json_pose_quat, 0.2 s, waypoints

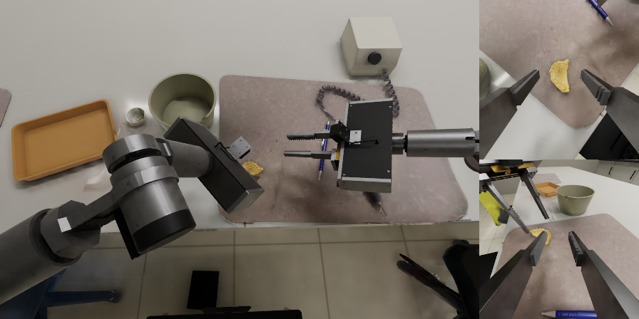R 507 -160 89, 25 85 -46, 96 -29 0, 32. L 476 -65 57, 31 -39 -87, -79 -62 0, 59. Camera 269 -41 555, 41 -3 -91, -4 -100 1
{"right": {"position": [0.507, -0.160, 0.089], "rotation": [0.310, -0.686, -0.511, -0.416], "gripper": 0.032}, "left": {"position": [0.476, -0.065, 0.057], "rotation": [0.112, 0.869, -0.422, 0.233], "gripper": 0.059}}

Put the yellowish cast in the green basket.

{"right": {"position": [0.507, -0.163, 0.086], "rotation": [0.313, -0.684, -0.509, -0.418]}, "left": {"position": [0.479, -0.068, 0.030], "rotation": [0.110, 0.869, -0.422, 0.236]}}
